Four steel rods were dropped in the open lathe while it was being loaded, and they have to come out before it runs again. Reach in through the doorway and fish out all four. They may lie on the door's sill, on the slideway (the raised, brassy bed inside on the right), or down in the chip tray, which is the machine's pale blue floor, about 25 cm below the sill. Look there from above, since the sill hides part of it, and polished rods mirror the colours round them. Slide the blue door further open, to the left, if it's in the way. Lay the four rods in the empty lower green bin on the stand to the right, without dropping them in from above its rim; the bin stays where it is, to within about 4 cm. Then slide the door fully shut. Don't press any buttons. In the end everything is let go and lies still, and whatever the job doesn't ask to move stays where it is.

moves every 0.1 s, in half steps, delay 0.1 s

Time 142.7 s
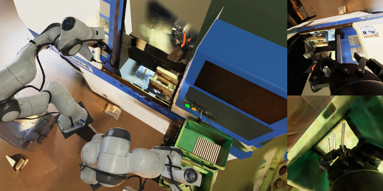C566 R562841257504600502454500589011e474696272 L448739434532590531427502568088e340704334

R532544502
R530538502
R528536502
R528536502
R528536502
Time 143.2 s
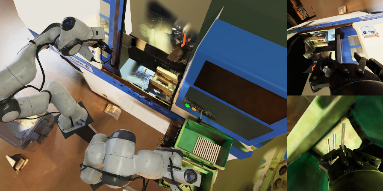C566 R562845257504600502454500589011e479699271 L448739434532590531427502568088e340704334

R528536502
R528534504
R526528504
R526524504
R526518504500494500514
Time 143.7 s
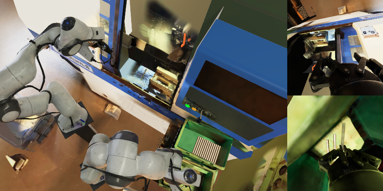C566 R562848257504600502454500589011e481700270 L448739434532590531427502568088e340704334

R526516504500494500509
R526516504500494500509
R524516505
R522516505
R522518505
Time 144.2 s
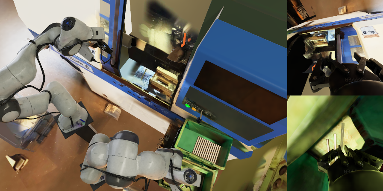C566 R563848257504600502454500589020e482701270 L448739434532590531427502568088e340704334

R522518505
R522518505
R522518505
R522518505
R520518505
R514516505
R508510506
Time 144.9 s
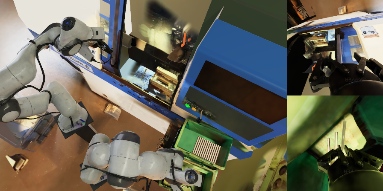C566 R565850257504600502452500588020e483702270 L448739434532590531427502568088e340704334

R502502504
R498496502
R496492500
R496492500
R496492500
R494492500
R494492500
R494492500
R494492500
R494492500
R494492500
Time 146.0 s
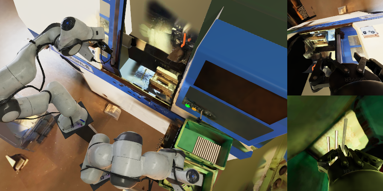C566 R566851257504600502452500588020e485703270 L448739434532590531427502568088e340704334

R494492500
R494492500
R494492500
R494492502
R494492502
R494494502
R494496502
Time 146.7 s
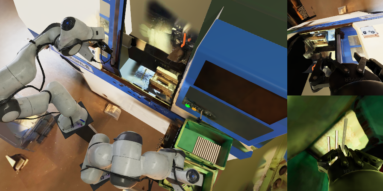C566 R567851257504600502452500588020e485703270 L448739434532590531427503568088e340704334

R492496502
R492496502
R492496502
R492496502
R492496502
R490458503
R488420503
R479378509
R471348514500498500500
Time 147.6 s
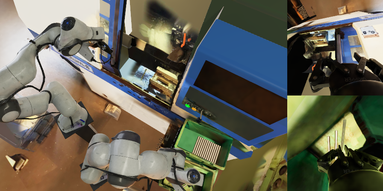C566 R566844257503600502452499588020e478699272 L448739434532590531427503568088e340704334

R452338529
R436342540500496498500
R419362557502494496500
R408380570502494496500
R412414573500494496513
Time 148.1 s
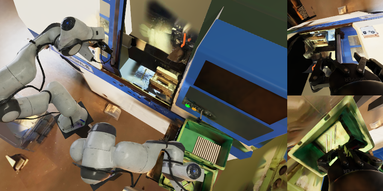C566 R556816266502600504448498586020e455690277 L448739434532590531427503568088e340704334

R420438573500496496513
R430456570498498496512
R451474551
R455480553498502498500
R457484559498502498500
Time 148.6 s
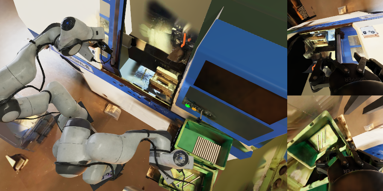C566 R543806279503600505444497583033e434688280 L448739434532590531427503568088e340704334

R454482567498500496500
R463484556
R464484560498502496500
R462486564498504496500
R460488573498504496500
